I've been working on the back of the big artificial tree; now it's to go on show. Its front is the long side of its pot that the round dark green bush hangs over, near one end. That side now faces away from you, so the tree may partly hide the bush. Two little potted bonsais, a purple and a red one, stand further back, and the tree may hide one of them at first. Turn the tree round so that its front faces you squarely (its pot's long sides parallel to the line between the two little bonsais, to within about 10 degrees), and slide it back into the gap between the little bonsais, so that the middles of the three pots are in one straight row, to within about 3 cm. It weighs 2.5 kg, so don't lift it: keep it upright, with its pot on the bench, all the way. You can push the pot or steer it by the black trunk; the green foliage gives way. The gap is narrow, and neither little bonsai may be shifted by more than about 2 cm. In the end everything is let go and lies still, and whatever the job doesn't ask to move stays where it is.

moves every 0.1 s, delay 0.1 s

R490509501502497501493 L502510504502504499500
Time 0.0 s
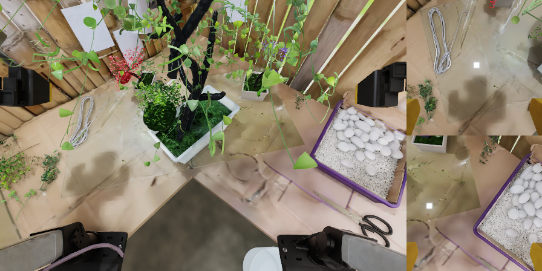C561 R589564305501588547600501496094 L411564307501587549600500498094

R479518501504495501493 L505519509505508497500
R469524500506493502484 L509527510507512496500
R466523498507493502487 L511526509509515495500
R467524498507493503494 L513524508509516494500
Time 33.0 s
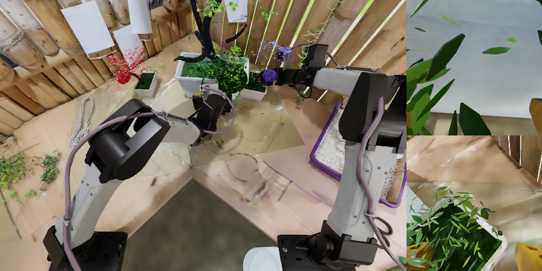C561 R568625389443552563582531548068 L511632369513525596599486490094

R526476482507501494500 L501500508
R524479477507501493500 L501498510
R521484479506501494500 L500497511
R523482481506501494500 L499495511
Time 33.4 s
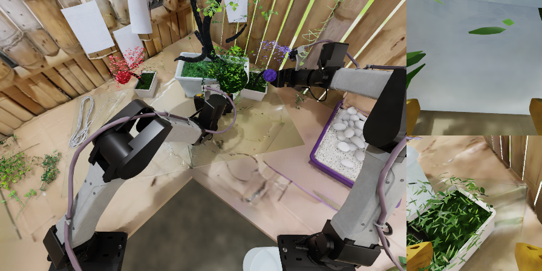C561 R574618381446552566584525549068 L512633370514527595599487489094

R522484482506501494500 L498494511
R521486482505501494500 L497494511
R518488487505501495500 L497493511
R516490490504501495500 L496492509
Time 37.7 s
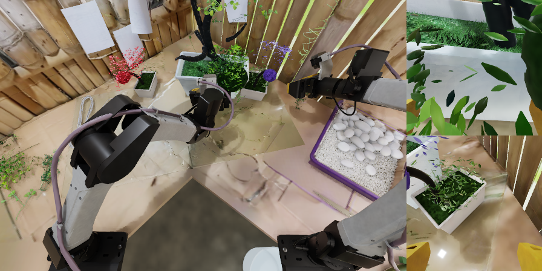C561 R583610363453552571587514547077 L506621366512524596599486491094

R506485489503505496500 L505535455489507509500
R506489488502506496506 L506530455489508509500
R505491486501506496506 L501526452489508509500
R505490481501507496500 L497522445488509510500
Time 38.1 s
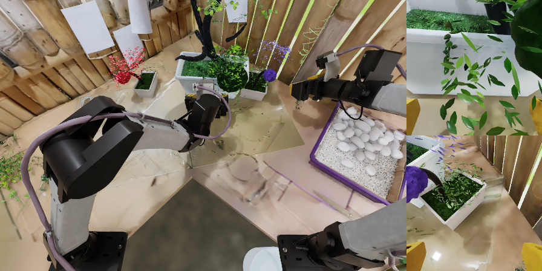C561 R584607358457552574589510545083 L504621355514530594599490488094

R505488489502506497500 L503523457490508508500
R505489488501506497506 L502521458490508508500
R504491486501507497506 L497523455489509509500
R504491483501508497500 L494521451488509510500
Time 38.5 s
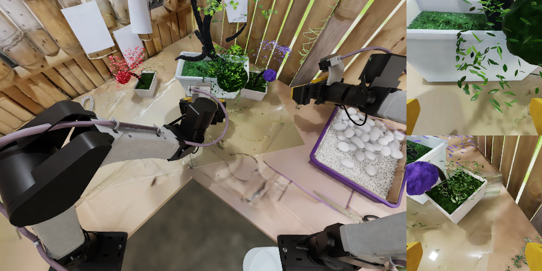C561 R584605353460552576590507543087 L501616347516533593599493485094

R504490488501507497500 L500520460490509507500
R504491491500506498506 L503520465490509507500
R503494492500506498506 L502527467489509508500
R502496491500505498500 L502528467489509508500
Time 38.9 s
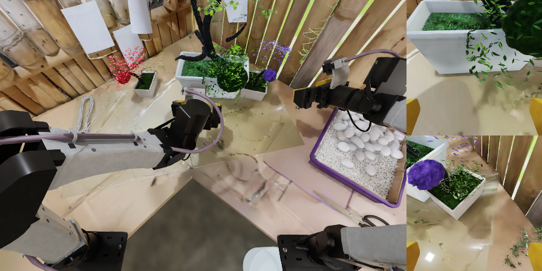C561 R584602349464551578592504539093 L497610339517537591598496483094

R502495492500505498500 L504527470490509507500
R502494494500505498500 L505528472490508507500
R501495496500504499500 L506531474490508508500
R501496496500504499500 L506533475490508508500
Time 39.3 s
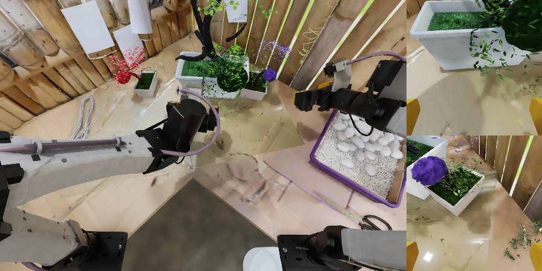C561 R584601346467551579593503537093 L495607335519539590598497481094

R500497496499504499500 L506533475490508507500
R500496496500504499500 L506533475490508507500
R500495497500503499500 L506532475491508507500
R501497498500503499500 L508534478491507507500
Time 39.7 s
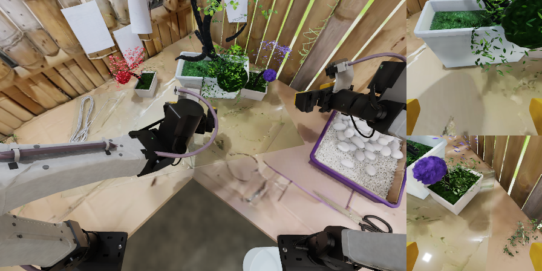C561 R584601345468551580593503535093 L494605333520540589598497480094

R501498499 L508536480491507507500
L509538482491507507500
R500498500 L509537482491507507500
R500497501 L509537482491507507500
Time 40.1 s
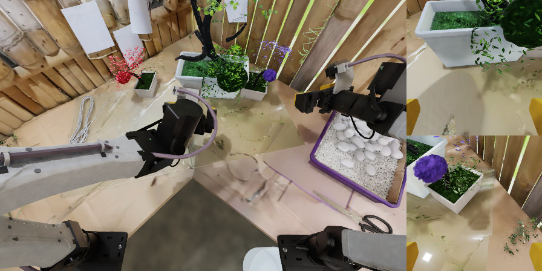C561 R584601344469552580594503535093 L493605332520541589598497479094

R501497501 L509537482491506507500
L508532486493505506500
L505525492495503504500
R498499500 L501519496496502503500
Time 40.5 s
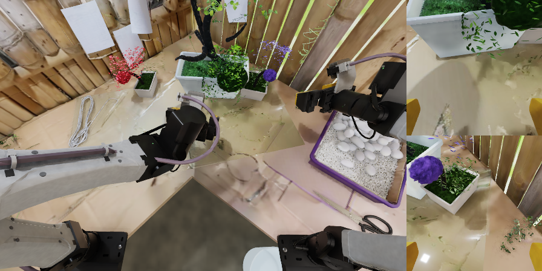C561 R585601344471552580595502533093 L495610328522546586597500475094

R498499500 L500511498
L500504500
L500502500
hold
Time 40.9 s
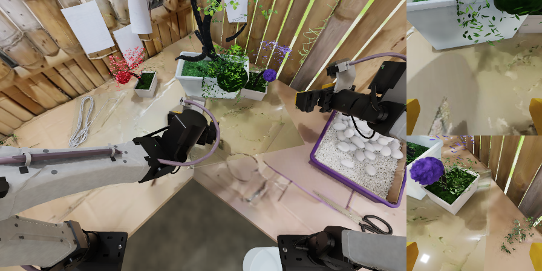C561 R585600344471552581594502533093 L496614328523549584596501473094

hold
hold
hold
hold
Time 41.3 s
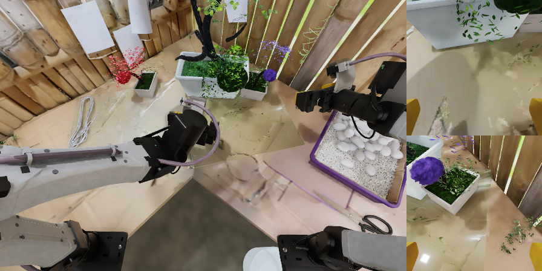C561 R585600344471552581594502533093 L496614328523549584596501473094

hold
hold
hold
hold
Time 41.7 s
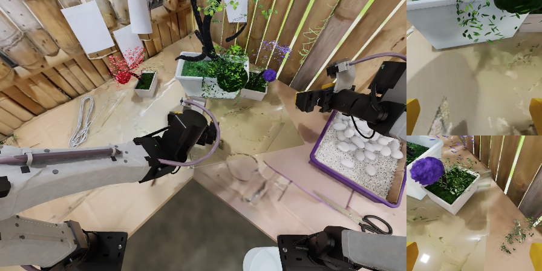C561 R585600344471552581594502533093 L496614328523549584596501473094

hold
hold
hold
hold
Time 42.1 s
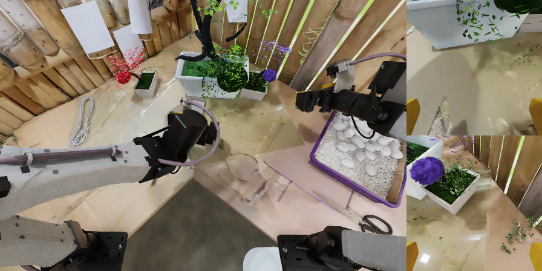C561 R585600344471552581594502533093 L496614328523549584596501473094

done
